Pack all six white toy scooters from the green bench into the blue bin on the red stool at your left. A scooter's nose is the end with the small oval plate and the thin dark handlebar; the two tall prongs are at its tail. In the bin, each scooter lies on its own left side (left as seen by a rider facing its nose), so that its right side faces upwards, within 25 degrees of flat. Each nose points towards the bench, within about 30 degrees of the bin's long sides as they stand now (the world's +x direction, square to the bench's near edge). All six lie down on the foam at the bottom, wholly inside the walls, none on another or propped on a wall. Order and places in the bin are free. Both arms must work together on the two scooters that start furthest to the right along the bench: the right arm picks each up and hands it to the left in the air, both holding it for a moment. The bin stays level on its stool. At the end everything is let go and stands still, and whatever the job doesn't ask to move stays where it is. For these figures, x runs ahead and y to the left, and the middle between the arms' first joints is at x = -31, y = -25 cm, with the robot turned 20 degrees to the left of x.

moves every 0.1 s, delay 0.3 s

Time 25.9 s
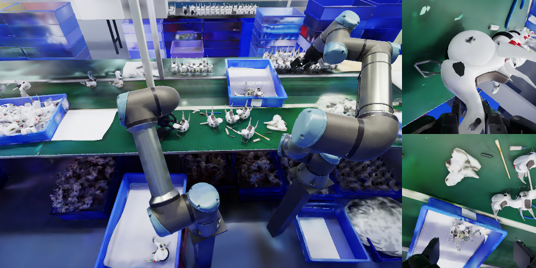C545 R624629492482588544406499465087 L470713478593532484536423553027

L500483500
L500483500
L500482501
L500484500
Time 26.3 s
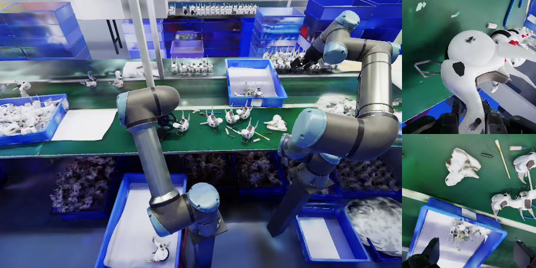C545 R624629492482588544406499465087 L470710478593532484536423553027

L500489501
L500495500
hold
hold
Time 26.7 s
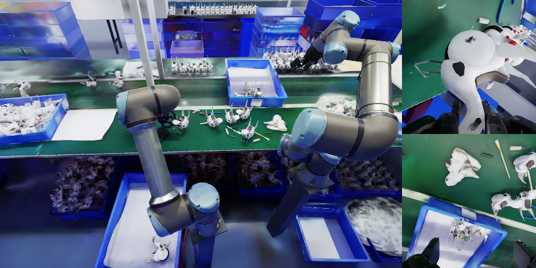C545 R624629492482588544406499465087 L470705478593532484536423553027

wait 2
L498499498499499500490
L495498494496498501490
L490496486492495502490
L485495478488492504490
L481493470484490505490
L479492464481488505490
